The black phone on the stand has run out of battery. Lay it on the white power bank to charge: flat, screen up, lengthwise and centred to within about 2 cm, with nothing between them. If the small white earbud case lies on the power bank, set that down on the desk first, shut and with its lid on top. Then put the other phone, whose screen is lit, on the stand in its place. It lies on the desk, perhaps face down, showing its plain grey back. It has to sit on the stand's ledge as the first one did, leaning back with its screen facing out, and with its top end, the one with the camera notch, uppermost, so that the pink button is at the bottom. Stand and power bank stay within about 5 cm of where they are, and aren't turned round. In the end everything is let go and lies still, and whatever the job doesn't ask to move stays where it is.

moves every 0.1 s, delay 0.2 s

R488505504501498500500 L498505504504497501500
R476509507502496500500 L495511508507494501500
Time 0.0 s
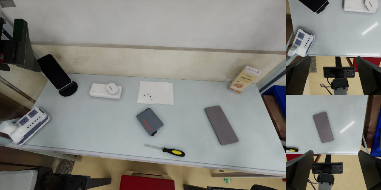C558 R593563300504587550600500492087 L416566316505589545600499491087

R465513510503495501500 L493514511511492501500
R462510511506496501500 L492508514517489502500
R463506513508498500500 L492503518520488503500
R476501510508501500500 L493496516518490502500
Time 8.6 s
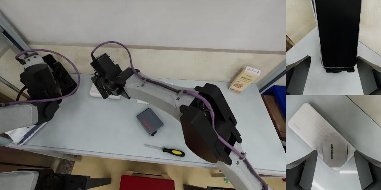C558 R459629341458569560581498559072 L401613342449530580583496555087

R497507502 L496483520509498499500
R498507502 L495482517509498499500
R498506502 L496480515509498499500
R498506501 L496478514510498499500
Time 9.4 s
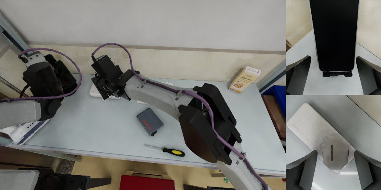C558 R459631342458568560581499559072 L401614345449530580583495555087

R498499501 L496489506505498499500
L496495502503498499500
L497499500
L498501499
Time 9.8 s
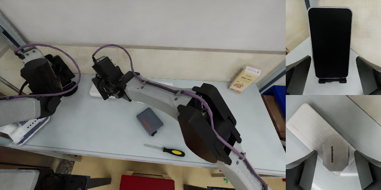C558 R458632342457567561581499559072 L401609348449525582583490555087

L498502499
L498501498
L499501499
hold
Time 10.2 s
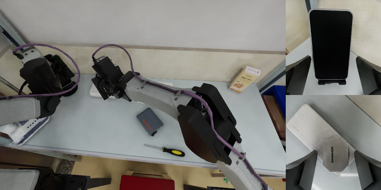C558 R458631342457566561581499559072 L401609348448524582583489555087

hold
hold
hold
R501501500499500500460
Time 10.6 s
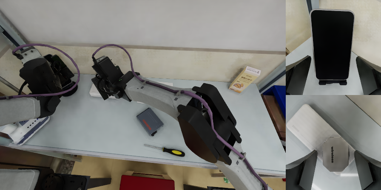C558 R458631342457566561581499559072 L400609348447524582582489556087

R501501500499500500460
R501501499499500500460
R501500500499500500460
R501500500499500500460
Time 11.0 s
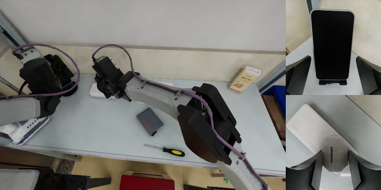C558 R458631342457566561581499559047 L400609348447524582582489556087

R501501500499500499460
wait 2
R501498500
R501496500
R501488499
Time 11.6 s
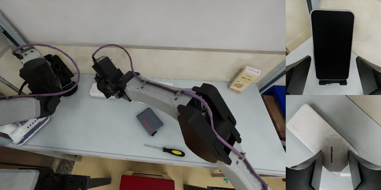C558 R458631342457567561581499559047 L400609348447524582582489556087

R500480499
R499473494
R498467490
R497469476 L500501499
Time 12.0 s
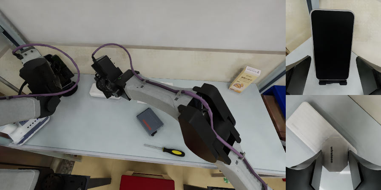C558 R459631341458569560581498559047 L400609348447524582582489556087

R494467463502500503490
R493463454503501504490
R490465453505501505490 L498502500
R489467460506503507490 L497503501
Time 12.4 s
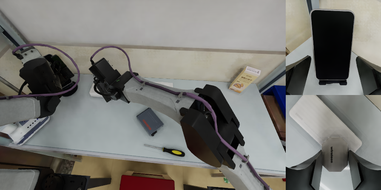C558 R459631334460572556580498560047 L400609348447524582582489556087

R491468470507504508490 L496503502
R492465484508505509490 L496503502
R492466496509505510490 L495502504
R492468502509505510490 L495502506
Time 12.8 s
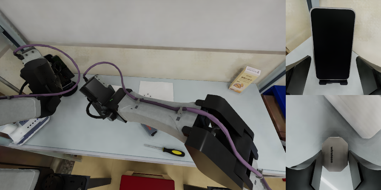C558 R458634317461576553579497562047 L400610348447525581582490556087

R492471504509505510490 L496501507
R491472503509504510490 L497499507
R490469503509503510490 L498495507503502501500
R490469505508503509490 L498494508504502501500
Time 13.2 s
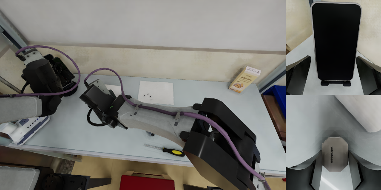C558 R458637314462575554580497560047 L399613348446527580581492558087

R492471505507503508490 L497494508504502501500
R493474505507503508490 L497494508504502500500
R493477505507502508490 L497494508503502501500
R494479505507502507490 L498494508504502501500
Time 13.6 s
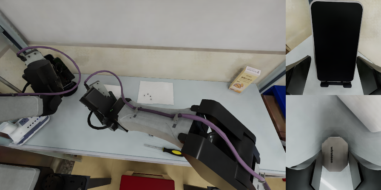C558 R457638314461574555580497560048 L398614349446527580581492558087

R495479504506502506490 L499494507503502501500
R496479504505502505490 L499494506503502501500
R497479503505502505490 L499492505503502501500
R496479503505502505490 L499493505503502501500
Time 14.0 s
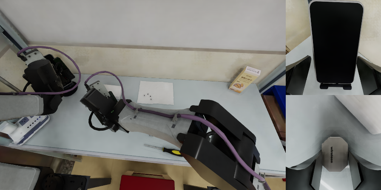C558 R456638315459572557580498559048 L398614350446527580581491558087

R496479503505502505490 L499493505503502501500
R497479503505502505490 L499494505503502501500
R497479503504502504490 L499495503
R497479503504502504490 L500498502
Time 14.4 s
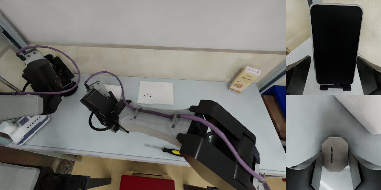C558 R456638315459571558581498559048 L398613350446526580581491557087

R496480503503501504490
R496484503503501503490
R497491502
hold
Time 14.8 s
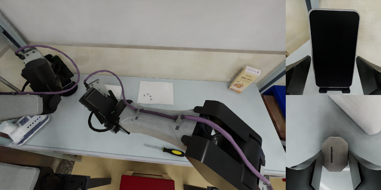C558 R456634315459568560581498558048 L398612351447524582582490556087

R499502500
R499502500
R499502500
R500502500
R499502500
R499502500
R499502500
R499502500
R500502500
R500504501
R500507501
R500510501
R500514500
R501519500 L500501499500500500460
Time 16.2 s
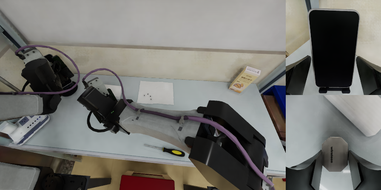C558 R455632315458567561582499558048 L398612351447524582582490556087

R502523499 L500501499500500500460
R504526498 L500500500500500500460
R505529497498499497490 L500500500500500500460
R507530497497499496490 L499496501500500500460
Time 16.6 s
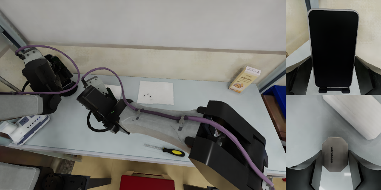C558 R454631316456564563582500558048 L398612351447524582582490556078

R507529497497499496490 L497493502
R507527497497499496525 L497486501
R507527497497499496525 L496479500
R507525497497499495522 L498469495
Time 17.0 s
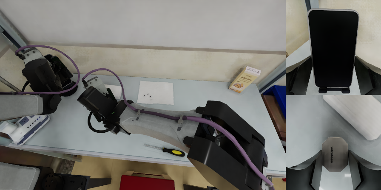C558 R454631316455564563582501558048 L398612351447524582582490556078

R508524496496499495500 L501459490
R508511496496499495500 L508453483500497498490
R508497496497499495500 L515450479500495495490
R508485496497499495500 L521458472498490492490
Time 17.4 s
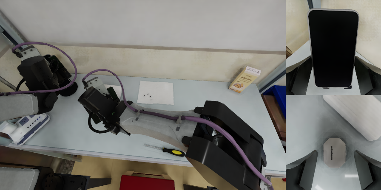C558 R454632316455563563582501558071 L397610349448528580583493556078

R509473496497500495500 L527470466495487489490
R507467497498500497500 L521482466494486489490
R520465496497500496516 L518489461492483488490
R533466495496500495516 L517490457491481488490
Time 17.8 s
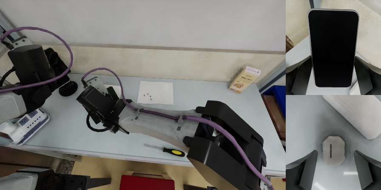C558 R454631316457566562582499558071 L405600343447535577580490559078

R534471495496500495509 L514486462494482490490
R543483492495500494500 L513485464495483491490
R551496492493501492500 L510488464495482492490
R558504489492500490500 L511489463494482493490
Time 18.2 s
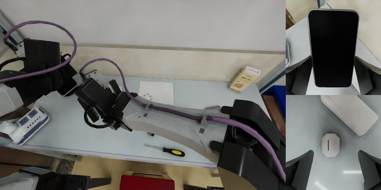C558 R458620315457565562582500557087 L414600335445550566572488569078

R545502491493499492500 L507491470496485496490
R543498490494499493500 L505497470494485496490
R545496489494499494500 L506501470493484496490
R553498487494499493500 L510500470492484495490
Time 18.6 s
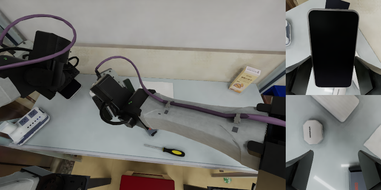C558 R472621315464570561584497554087 L419599328444560557562485577078

R544497490494499494500 L507497474494487497490
R543498490494499494500 L507500473494487496490
R544500488494499494500 L508503473493487496490
R553503485493499493500 L512506473491487494490
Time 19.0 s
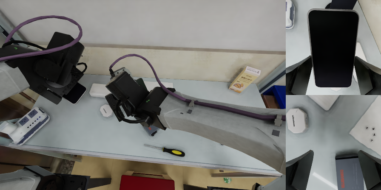C558 R484619314468572561586495551087 L424601323443568547552485584078

R544501487494499494500 L509503476493489496490
R543500488494499495500 L508506477492489496490
R545502486494499495500 L509509478492488495490
R552505484493500494500 L511513478491487494490
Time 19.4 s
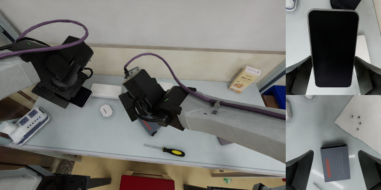C558 R495619313471575560587494549087 L429605320445574538543486589078

R543503487494499495500 L508509480492490496490
R541503486494499495500 L508512481492490496490
R544505485494500496500 L508515484492489496490
R551507483494501496500 L510522484491488495490
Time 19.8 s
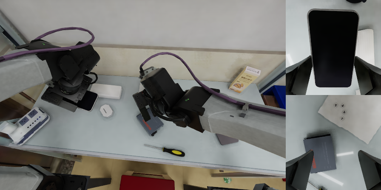C558 R508619312475576560589493545087 L433611317449582527531489594078

R542505485494500496500 L507517485492491497490
R539505485494500497500 L505513487494492497490
R541506484494500497500 L503511489495494498490
R550509481493501497500 L503514490495494498490
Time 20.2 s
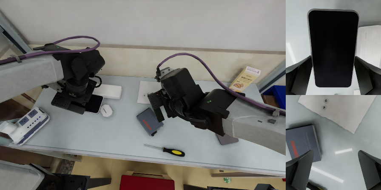C558 R521619310480577561591492541087 L437618316453587517522492597078

R539507484494500498500 L500512488494495500490
R537507483494500499500 L497507487495496502490
R539510482494500499500 L494503486495497503490
R546511481494501499500 L493501485495498504490
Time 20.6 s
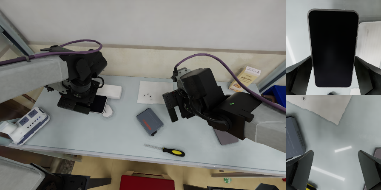C558 R533619309484577561593491536087 L440622316458589515518492598078

R535508484495500500500 L493501485495498504490
R532507484495499501500 L492501485495498505490
R534510483495500501500 L492500485495499504490
R542511482495501502500 L491500486495499504490
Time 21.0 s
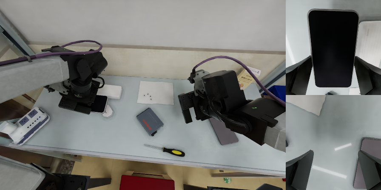C558 R546620308487578562595492530087 L441622316458590514516492598078

R532509484495500501500 L492499488495500504490
R528508485496499502500 L494498491497500503490
R527509484496499503500 L496497495498500503490
R529511482495499504500 L497498498
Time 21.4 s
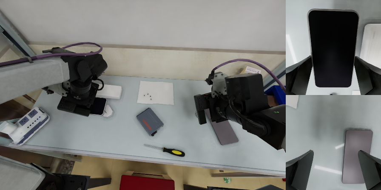C558 R559622306492578562597493523087 L439623314457589511515495599078

R526509485496499504500 L498498500
R513507487497496504500 L500498502
R508508486497495503500 L501499502
R506507487497496503500 L501499502
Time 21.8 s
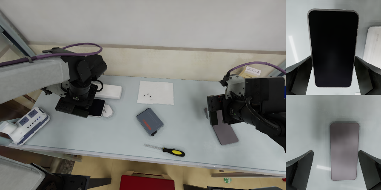C558 R570623304494579561598495517087 L438623312454589509514498599078

R507506489497497503500 L502499502
R506505490498497504500 L502499502
R504506489498497504500 L502499502
R503506489498497504500 L501499502
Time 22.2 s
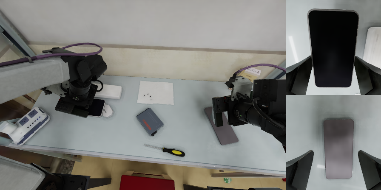C558 R574624303494579561599495516087 L438623312454588509515498599078

R502505490498496503500 L501499502
R502504491499496503500 L501499502
R500504492499496503500 L501499502
R497504492498496503500 L501499502
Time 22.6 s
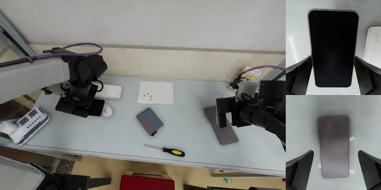C558 R577625302494579561599497514087 L438623312454588509515498599078

R495502493499496503500 L501499502
R494502493499496503500 L501499502
R495502493499496503500
R495502493499496503500
